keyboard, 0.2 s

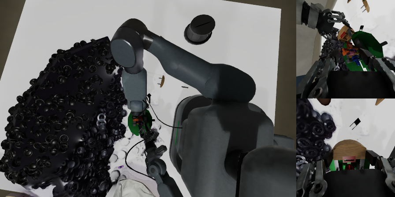R -59 1019 62, -1 100 1, 100 1 -3, 84. L -35 972 -56, -29 56 77, 64 72 -28, 56. Camera 1187, 0 99 12, 100 0 0

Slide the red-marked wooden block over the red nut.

R> s2 x41 L> x1
